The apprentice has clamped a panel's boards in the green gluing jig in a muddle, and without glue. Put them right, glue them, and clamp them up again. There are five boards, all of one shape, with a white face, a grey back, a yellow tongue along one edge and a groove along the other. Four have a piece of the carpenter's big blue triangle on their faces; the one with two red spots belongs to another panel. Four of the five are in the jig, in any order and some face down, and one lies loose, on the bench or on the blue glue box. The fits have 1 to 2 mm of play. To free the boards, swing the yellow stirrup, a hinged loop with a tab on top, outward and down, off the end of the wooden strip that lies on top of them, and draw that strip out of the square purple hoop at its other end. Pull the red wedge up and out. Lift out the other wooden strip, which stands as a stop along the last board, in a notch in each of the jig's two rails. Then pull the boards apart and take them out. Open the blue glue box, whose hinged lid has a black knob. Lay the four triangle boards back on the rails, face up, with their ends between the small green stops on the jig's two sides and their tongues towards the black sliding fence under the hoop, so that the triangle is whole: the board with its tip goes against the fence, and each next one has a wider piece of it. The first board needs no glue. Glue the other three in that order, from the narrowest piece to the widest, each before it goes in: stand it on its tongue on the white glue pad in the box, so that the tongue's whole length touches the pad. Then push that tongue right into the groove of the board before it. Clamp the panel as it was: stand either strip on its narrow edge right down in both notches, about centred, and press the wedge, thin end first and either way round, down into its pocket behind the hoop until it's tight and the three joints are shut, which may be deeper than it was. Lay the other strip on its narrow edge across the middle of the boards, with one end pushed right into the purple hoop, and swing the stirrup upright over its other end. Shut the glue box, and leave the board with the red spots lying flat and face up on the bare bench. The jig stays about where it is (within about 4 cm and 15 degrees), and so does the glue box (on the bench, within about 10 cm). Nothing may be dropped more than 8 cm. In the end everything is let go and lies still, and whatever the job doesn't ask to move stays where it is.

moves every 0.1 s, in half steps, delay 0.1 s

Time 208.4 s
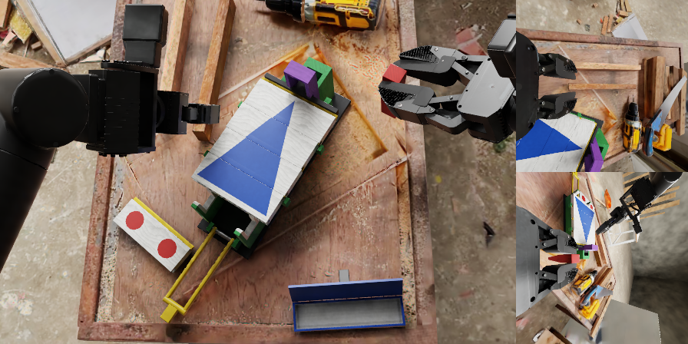C568 R510671341426543552557500582022e612600257 L438693345508591540598499482032e402616252

L500516500
L501510498
L501504498
hold
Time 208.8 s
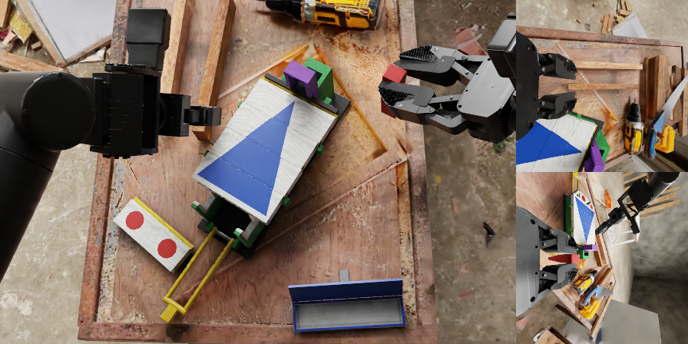C568 R510671341426543552557500582022e612600257 L438694346508591540598499482032e402616253

hold
L473502513499496502500
L449504527501494502500
L449500527
L447498526502496501500
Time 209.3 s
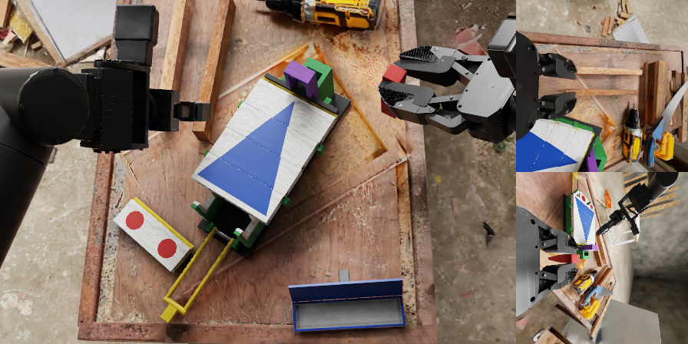C568 R510671341426543552557500582022e612600257 L432695349507591541599500485032e402614254

L440500529502494501500
L442498527501494502500
L473516521
L496530520
